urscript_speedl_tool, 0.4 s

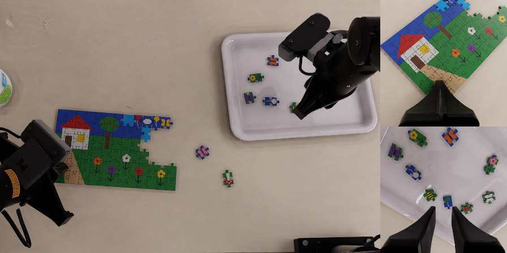R 286 781 287, -1 100 2, 73 0 68, 22. L -129 821 158, 41 85 33, 66 -3 -75, 0. Camera 836, 9 96 28, 100 -9 0

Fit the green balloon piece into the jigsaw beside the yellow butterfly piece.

speedl(in_tool([-0.005, 0.005, 0.020, 0.00, 0.01, -0.15]), a=5) # right
rq_move(202) # right
speedl(in_tool([0.000, 0.002, 0.000, -0.01, 0.00, 0.00]), a=5) # left
rq_move(255) # left
